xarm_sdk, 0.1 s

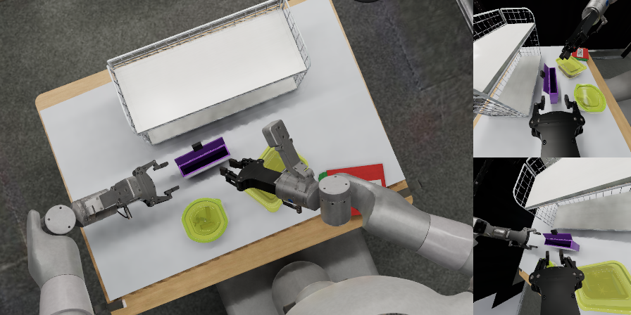R 355 69 162, 57 62 -55, 29 -77 -57, 27. L 392 211 120, 4 -88 -47, -100 -5 0, 52. Camera 285 88 1378, 7 -3 -100, -38 -92 0
right.set_servo_cartesian([355.4, 68.8, 161.6, -133.8, -37.8, -12.2])
right.set_gripper_position(322)
left.set_servo_cartesian([392.5, 210.5, 120.1, -179.9, -61.9, -87.4])
left.set_gripper_position(622)

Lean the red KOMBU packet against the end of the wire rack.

right.set_servo_cartesian([336.2, 45.6, 155.7, -126.6, -30.9, -18.8])
right.set_gripper_position(325)
left.set_servo_cartesian([392.5, 210.5, 120.0, -179.8, -62.0, -87.5])
left.set_gripper_position(625)
